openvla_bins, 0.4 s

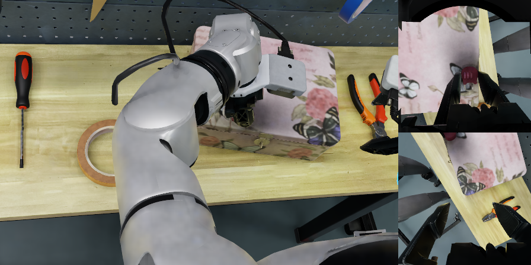R 255 -13 691, -58 19 79, 37 -80 47, 80. L 69 -30 708, 17 47 87, -5 88 -47, 30. Camera 698, 21 -41 -89

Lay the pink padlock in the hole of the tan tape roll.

128 128 128 128 128 128 249 127 120 112 128 128 128 0
